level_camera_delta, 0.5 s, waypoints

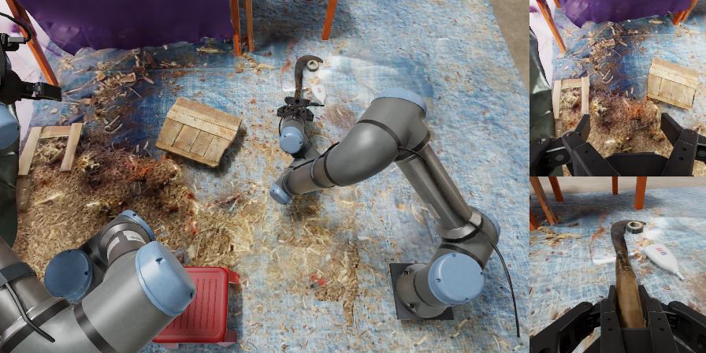R 145 1097 832, 15 52 84, 99 0 -17, 31. L -510 666 525, 1 88 48, 100 -1 -1, 88. Camera 1143, 2 90 44, 100 -2 0

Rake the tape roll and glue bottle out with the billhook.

R503498473500500500469
